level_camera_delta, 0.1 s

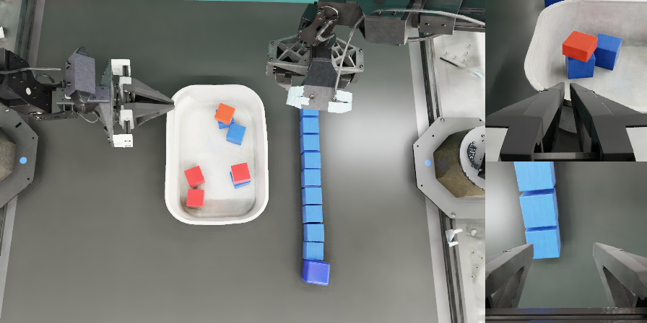R 136 585 266, 1 99 -13, -100 2 9, 44. L -119 601 235, 97 24 9, 10 -1 -100, 0. Camera 677, 4 98 21, 100 -4 0

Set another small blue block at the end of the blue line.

R433485459518508499501 L499505498500501502500
